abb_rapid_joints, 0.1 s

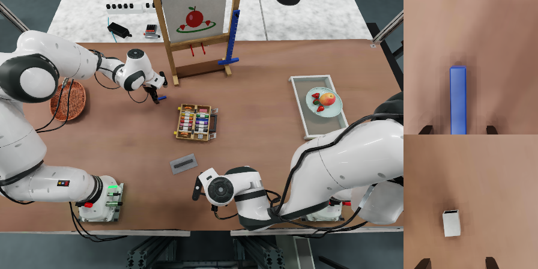R joints 63 12 28 -138 -12 147 25, -26 -37 79, 1 -2 -100, 98 -21 2, 47. L joints -3 31 -19 -121 21 149 32, 530 307 15, 0 0 -100, -94 -33 0, 47. Camera -58 18 928, 36 1 -93, 0 -100 -1
T_ROB_R: MoveAbsJ [63.0,12.4,28.5,-137.8,-11.9,147.4,24.5], vmax, fine, tool0;
T_ROB_R: g_MoveTo 47.4;
T_ROB_L: MoveAbsJ [-2.7,31.4,-19.2,-120.8,20.7,149.2,32.4], vmax, fine, tool0;
T_ROB_L: g_MoveTo 46.6;

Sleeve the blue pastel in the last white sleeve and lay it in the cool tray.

T_ROB_R: MoveAbsJ [63.7,12.8,28.6,-137.7,-11.7,148.8,26.0], vmax, fine, tool0;
T_ROB_R: g_MoveTo 47.5;
T_ROB_L: g_MoveTo 46.1;
